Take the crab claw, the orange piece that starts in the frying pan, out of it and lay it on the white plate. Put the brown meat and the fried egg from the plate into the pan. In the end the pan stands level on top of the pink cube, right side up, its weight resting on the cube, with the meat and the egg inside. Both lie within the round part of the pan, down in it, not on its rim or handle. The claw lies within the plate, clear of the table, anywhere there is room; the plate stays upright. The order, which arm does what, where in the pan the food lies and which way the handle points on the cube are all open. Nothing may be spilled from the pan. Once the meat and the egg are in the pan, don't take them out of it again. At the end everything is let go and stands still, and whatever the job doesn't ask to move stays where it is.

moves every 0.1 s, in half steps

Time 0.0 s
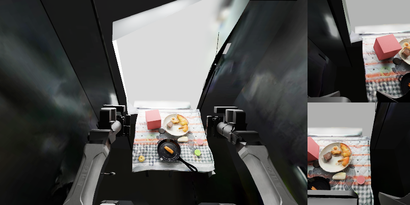C546 R580654348501566575600499499073 L459653350505566575600500493074

R490510515498498499500
R478522529497496501500
R466538547494494501500
R457556558488492499500
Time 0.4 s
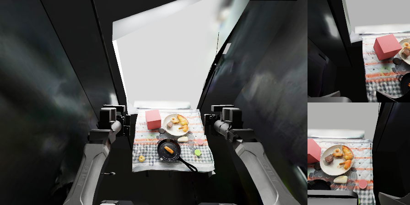C546 R577656353499566575600499502073 L459653350505566575600500493074

R455558557488492499500
R457556558488494499500
R456552559491494499500
R456550562491496499500
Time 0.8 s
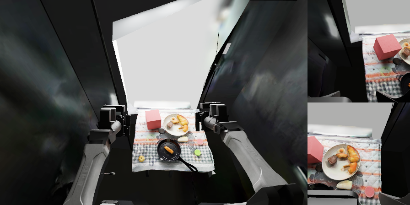C546 R570663363495569573600499508073 L459653350505566575600500493074

R456556559489496498500
R456558559488494499500
R456556559491494499500
R454558558491494499500
